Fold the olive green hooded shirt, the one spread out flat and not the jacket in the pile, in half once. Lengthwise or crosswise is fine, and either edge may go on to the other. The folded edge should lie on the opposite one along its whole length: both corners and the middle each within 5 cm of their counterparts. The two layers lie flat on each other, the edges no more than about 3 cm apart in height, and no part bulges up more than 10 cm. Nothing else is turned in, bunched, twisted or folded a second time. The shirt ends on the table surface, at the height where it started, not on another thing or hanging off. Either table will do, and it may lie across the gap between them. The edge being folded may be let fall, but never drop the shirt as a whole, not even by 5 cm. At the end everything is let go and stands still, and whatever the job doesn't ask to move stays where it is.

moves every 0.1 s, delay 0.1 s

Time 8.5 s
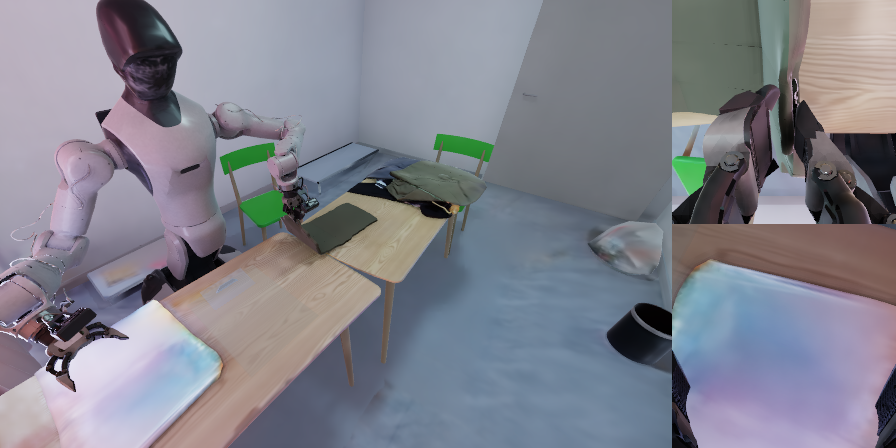C535 R366662331577558474468501405121e283644416 L457670489511599497430506428009e449604570

L537448529507504490492
L538451531506503490492
L541452534506502491492
L545457539505501492492
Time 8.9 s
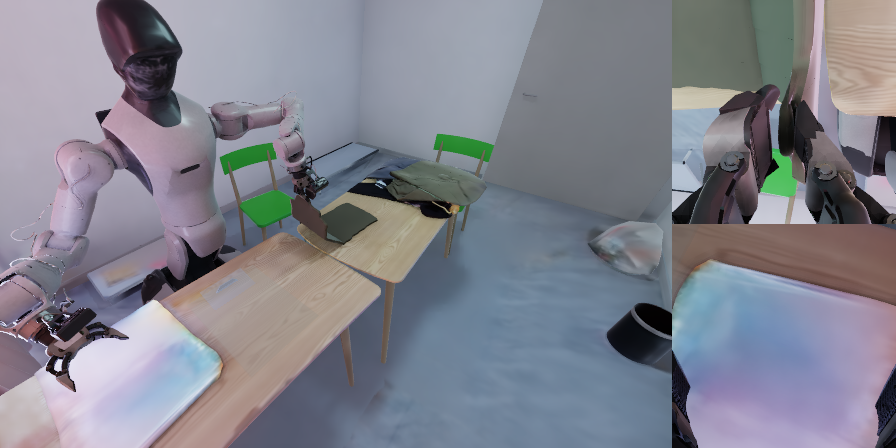C535 R366662331577558474468501405121e283644416 L472651503523597508428522435009e450581576

L552459545505500492492e479473524
L560468553503499494492e475488529
L565476559501499495492e475505529
L567493562500498497492e477525527
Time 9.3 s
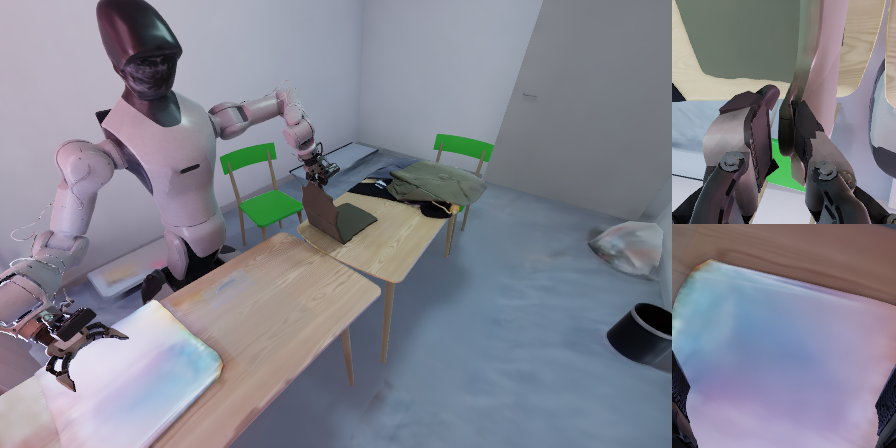C535 R366662331577558474468501405121e283644416 L487641516530595512428531438009e445574582

L556510559501494499492e485524516
L542525542
L541531536499500499492e497513503
L537537535499501500492e501505499
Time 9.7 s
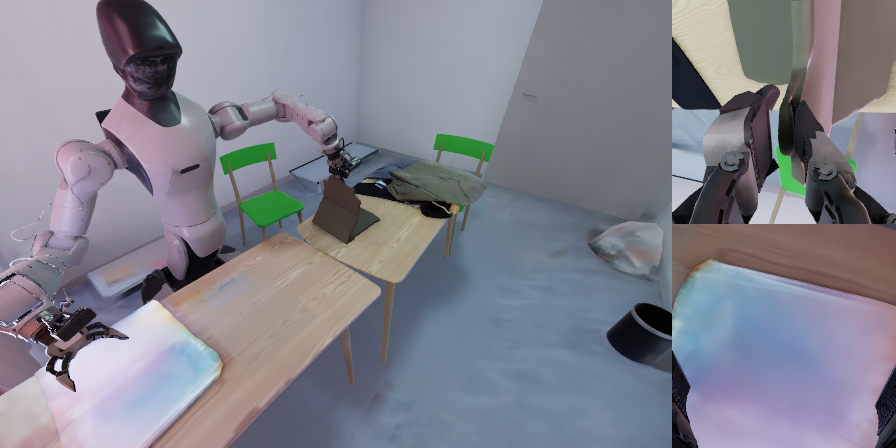C535 R366662331577558474468501405121e283644416 L508647537531594514430532436009e440579589

L537542533499502500492
L535543534500503499492
L533543534501504499492
L531545535500504499492
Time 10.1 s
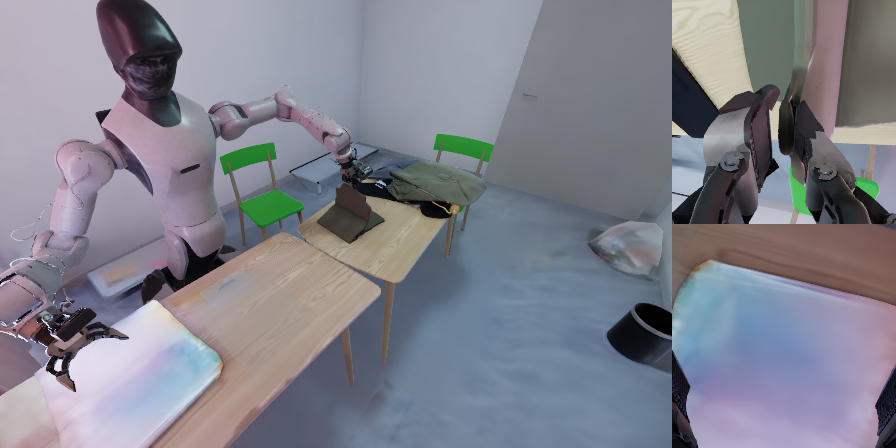C535 R366662331577558474468501405121e283644416 L523664549532594509428531438009e443577585

L532546536501505499492
L526546533501504499492
L519548529500504499492
L506549521499503501492
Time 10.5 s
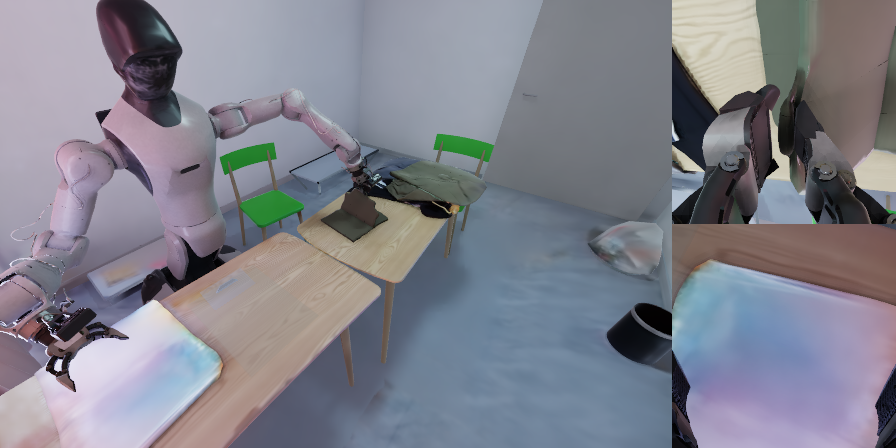C535 R366662331577558474468501405121e283644416 L538680561538592504426533441009e453574572

L502545518500502501491
L501536511
L501529506500502500492
L500521501
